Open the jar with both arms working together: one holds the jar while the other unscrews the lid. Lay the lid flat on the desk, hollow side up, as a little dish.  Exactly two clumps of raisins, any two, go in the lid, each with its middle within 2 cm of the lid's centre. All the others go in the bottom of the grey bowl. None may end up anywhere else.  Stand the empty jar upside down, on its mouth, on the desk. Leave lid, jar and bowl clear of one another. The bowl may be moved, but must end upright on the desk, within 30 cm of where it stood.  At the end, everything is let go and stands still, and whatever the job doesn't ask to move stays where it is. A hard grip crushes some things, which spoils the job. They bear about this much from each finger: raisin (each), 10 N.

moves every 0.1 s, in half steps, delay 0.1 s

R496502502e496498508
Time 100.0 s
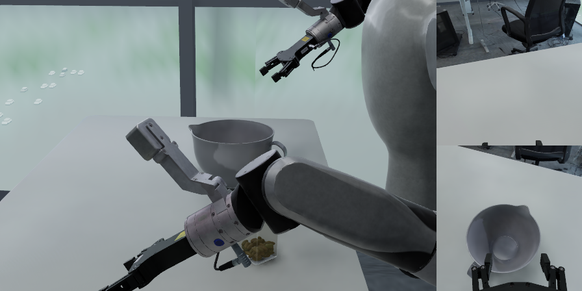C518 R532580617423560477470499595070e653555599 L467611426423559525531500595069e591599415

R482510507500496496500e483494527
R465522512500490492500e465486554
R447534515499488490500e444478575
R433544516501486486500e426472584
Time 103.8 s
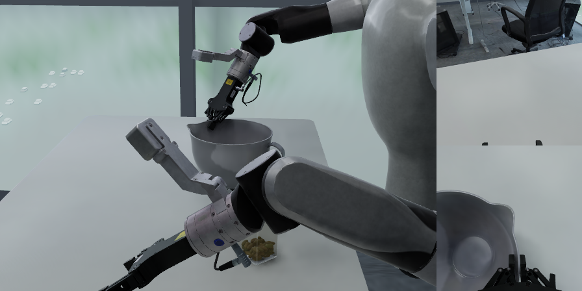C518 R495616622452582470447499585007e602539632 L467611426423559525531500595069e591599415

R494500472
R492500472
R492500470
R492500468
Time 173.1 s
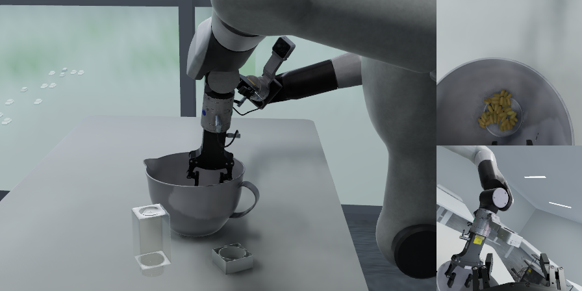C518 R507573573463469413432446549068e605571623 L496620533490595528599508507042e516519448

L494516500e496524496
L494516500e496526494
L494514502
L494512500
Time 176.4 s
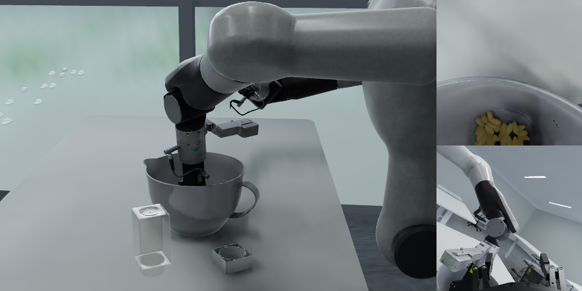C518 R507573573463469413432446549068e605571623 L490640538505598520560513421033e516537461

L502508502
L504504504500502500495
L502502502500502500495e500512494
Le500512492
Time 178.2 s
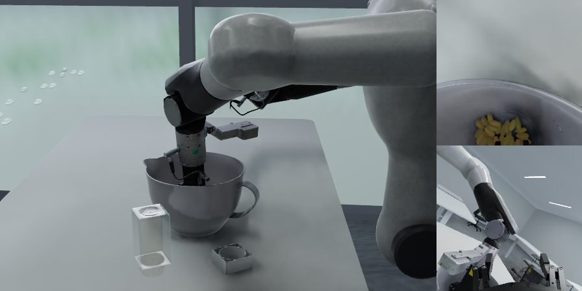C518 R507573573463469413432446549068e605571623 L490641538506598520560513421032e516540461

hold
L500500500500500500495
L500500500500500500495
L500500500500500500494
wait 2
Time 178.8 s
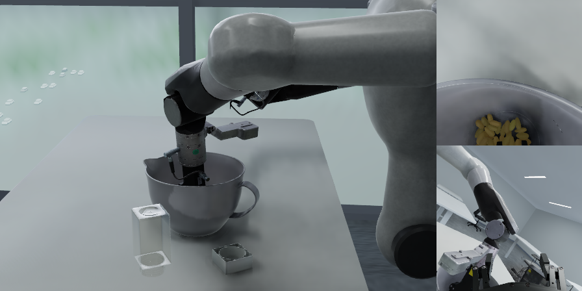C518 R507573573463469413432446549068e605571623 L490641538506598520560513421027e516540461

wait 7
L500502500
L500504500
hold
hold
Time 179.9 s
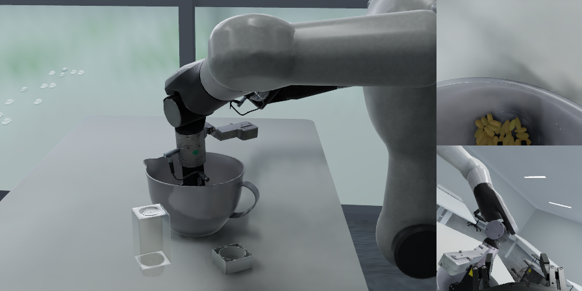C518 R507573573463469413432446549068e605571623 L490641538506598520560513421026e516540461

L502502502500500500495
L502502502500500500495
hold
hold
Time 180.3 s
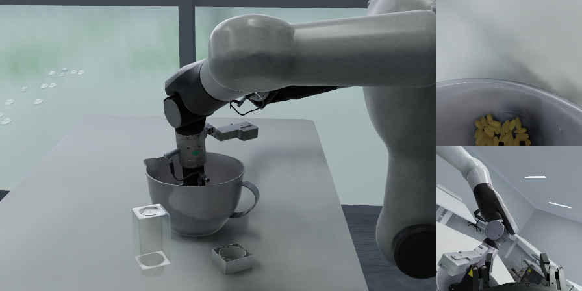C518 R507573573463469413432446549068e605571623 L490642538506598520560512421022e516540461

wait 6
L500500500500500500505
L500500500500500500505
hold
hold
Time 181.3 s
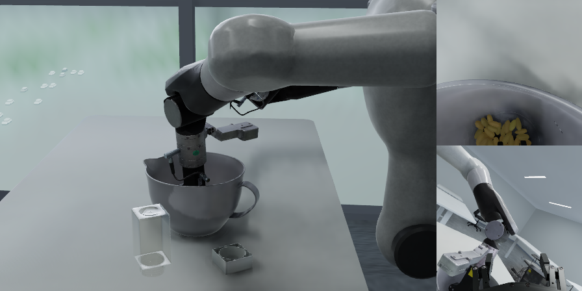C518 R507573573463469413432446549068e605571623 L490642538505598520560513421025e516540461

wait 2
L500500500500500500495
L500500500500500500495
L500500500500500500494
hold
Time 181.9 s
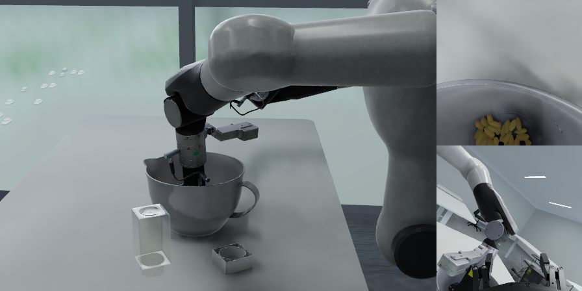C518 R507573573463469413432446549068e605571623 L490642538505598520560513421021e516540461

hold
hold
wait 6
L500500500500500500505
L500500500500500500505
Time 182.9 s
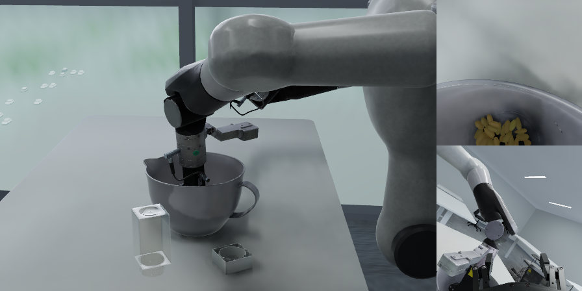C518 R507573573463469413432446549068e605571623 L490642538505598520560513421020e516540461

hold
hold
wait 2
L500500500500500500495
L500500500500500500495
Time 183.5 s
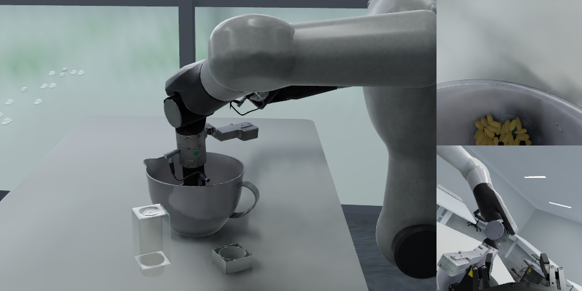C518 R507573573463469413432446549068e605571623 L490642538505598520560513421023e516540461

L500500500500500500494
hold
hold
hold
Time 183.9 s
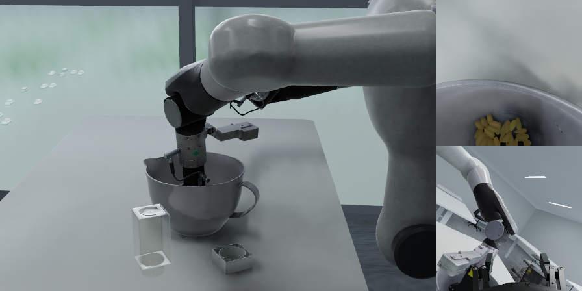C518 R507573573463469413432446549068e605571623 L490642538505598520560513421017e516540461

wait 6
L500492498
L500484496
L498462492
L495444490502498500500
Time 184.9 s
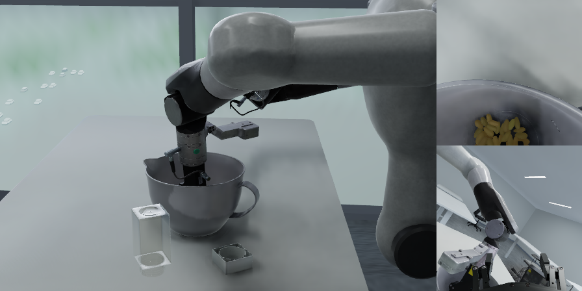C518 R507573573463469413432446549068e605571623 L491640538506598519560512421016e516539460

L502428496502482498525e494474462
L512420499502470496525e496474460
L520418507504468494516
L518420505502466494500
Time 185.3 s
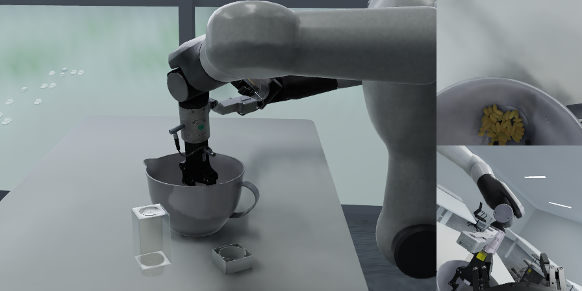C518 R507573573463469413432446549068e605571623 L492626537505598521572511431039e515534454

L518426505502466496500
L520428505504468496500
L524442503504468494500
L528456500504466494500
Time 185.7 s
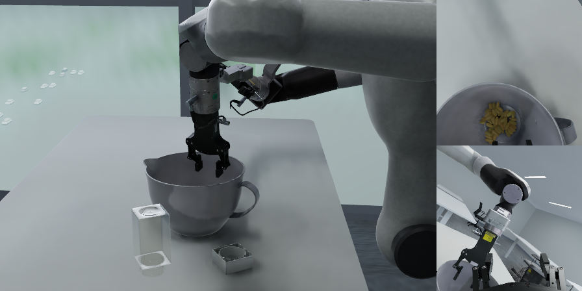C518 R507573573463469413432446549068e605571623 L497612537504597523588508453041e515529449

L534474496502466494500
L540486494502466494500
L540494494504470494500
L538498494504476494500
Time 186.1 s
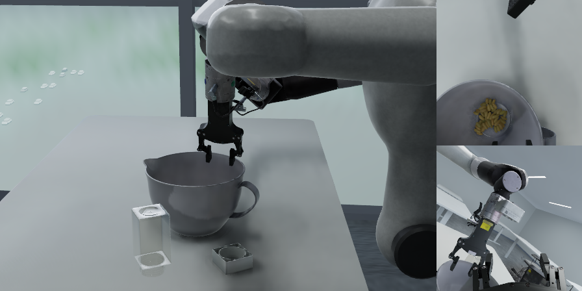C518 R507573573463469413432446549068e605571623 L503608536501597524597505477041e515531445

L532498496502480494500e501472490
L510496493500490500500
L504496494500492502500
L512498495500488498500e502482496
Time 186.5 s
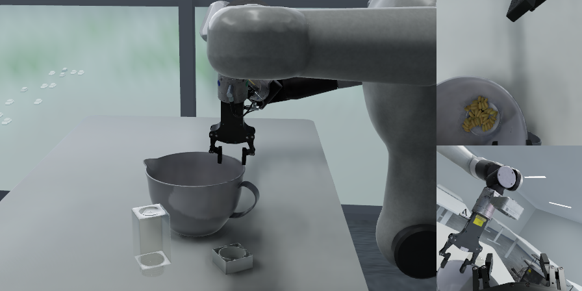C518 R507573573463469413432446549068e605571623 L509607535501597526599502490041e515531443

L512498495500488498500
L508496496500490500500
L514498495502490498500e502488494
L512498495502490498500
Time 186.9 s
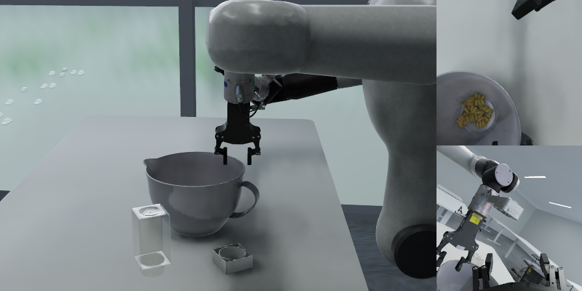C518 R507573573463469413432446549068e605571623 L512608535500597526600500499041e515530442

L504498496500494500500
Le502478502
Le502476504
L498496500
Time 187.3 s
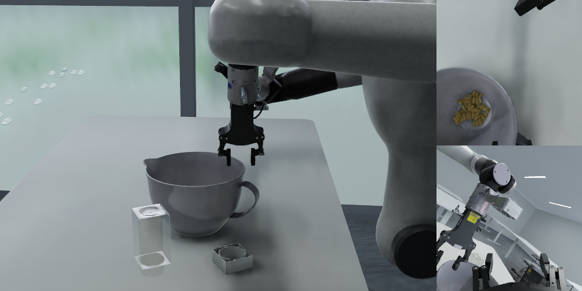C518 R507573573463469413432446549068e605571623 L513608534500597526600499503041e515528442

hold
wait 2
L472506502504490500500
L442514503506480502500
L430520500506476502500e502486502
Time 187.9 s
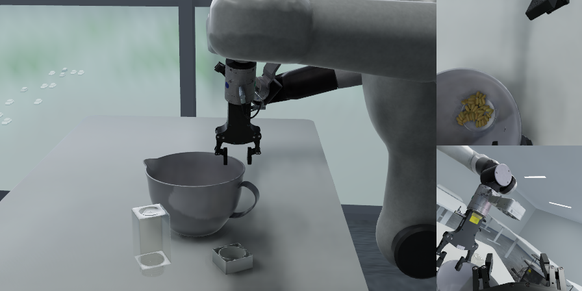C518 R507573573463469413432446549068e605571623 L509608535498596528600500507041e515526442

L456516498504484500500e502470508
L468522496500492502500
L482532499
L488536499e501496514
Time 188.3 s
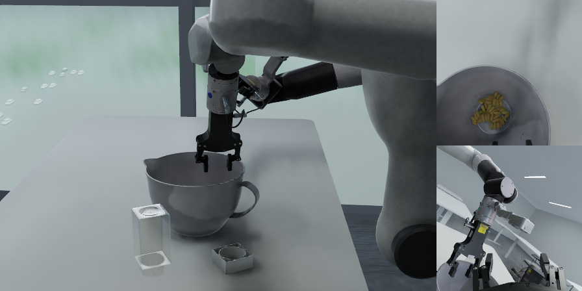C518 R507573573463469413432446549068e605571623 L501612535495595530599500516041e515524442

L492530498500496500500e501488514
L488520497
L490516497
L492516498
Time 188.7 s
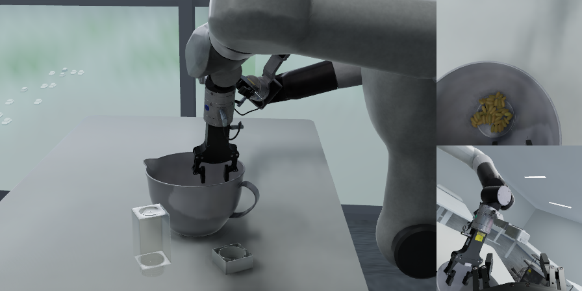C518 R507573573463469413432446549068e605571623 L499617535495595530598500518041e515524444

L494516498500498500500
L494516500
L494516500e500496508
L496512498e500492508
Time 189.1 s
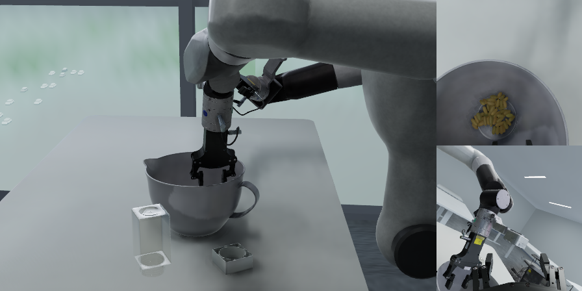C518 R507573573463469413432446549068e605571623 L498620535495595530598499519041e515526445

L494504496
L494500498
L496500500
hold
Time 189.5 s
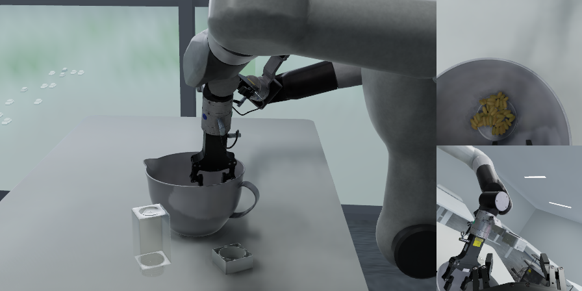C518 R507573573463469413432446549068e605571623 L498621535495595530598499519041e515525446

hold
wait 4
L488524495489500491495
L475548491479500481495
L482536495485500487495
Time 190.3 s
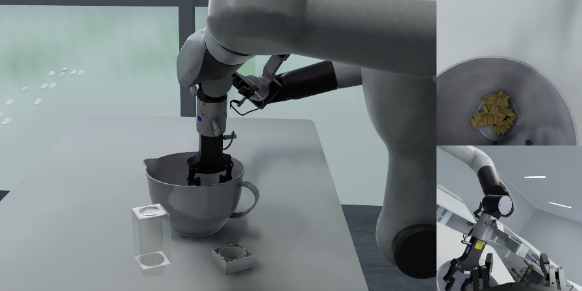C518 R507573573463469413432446549068e605571623 L496624534500597525598495519038e515526450

L488532497487502489495
L483538491485502487495
L484538493485502487500
L492524496490500493500
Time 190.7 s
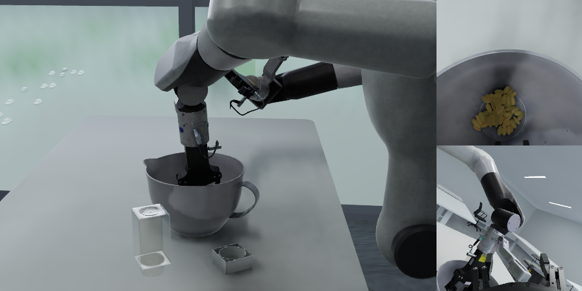C518 R507573573463469413432446549068e605571623 L493631533510598516598487518032e516529461

L494520498492500496500
L498522496494502494500
L498522496496500494500
L500520498496500496500
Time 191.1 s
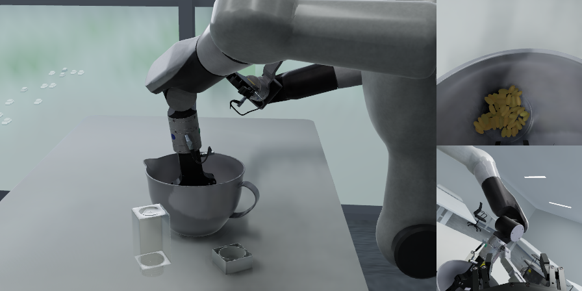C518 R507573573463469413432446549068e605571623 L491635532513599510597485518032e517533467

L502518502496500496500
L506516504498500494500
L506516504500498492500
L504514504
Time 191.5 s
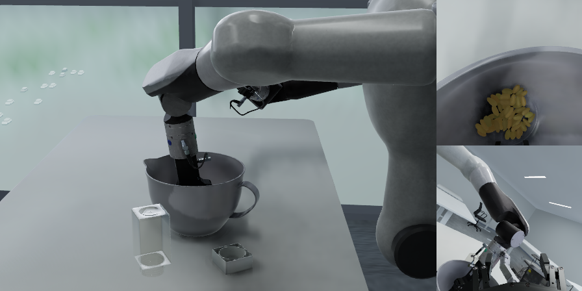C518 R507573573463469413432446549068e605571623 L490638531515599507597484518032e518540468

L506510506
L506504502
L504500500
hold
